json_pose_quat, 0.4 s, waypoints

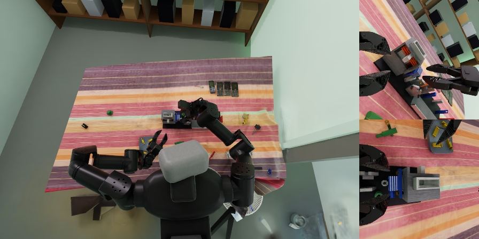R 447 -11 126, 4 51 -86, 100 -8 0, 51. L 335 115 131, 81 -39 -43, -55 -75 -36, 32. Camera 66 0 1286, 30 0 -96, -5 -100 -2
{"right": {"position": [0.447, -0.011, 0.126], "rotation": [0.183, -0.707, -0.655, -0.195], "gripper": 0.051}, "left": {"position": [0.335, 0.115, 0.131], "rotation": [0.007, 0.770, -0.352, 0.533], "gripper": 0.032}}

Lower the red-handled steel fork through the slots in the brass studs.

{"right": {"position": [0.447, -0.025, 0.151], "rotation": [0.182, -0.707, -0.654, -0.197], "gripper": 0.052}, "left": {"position": [0.322, 0.146, 0.170], "rotation": [0.007, 0.798, -0.288, 0.529], "gripper": 0.033}}
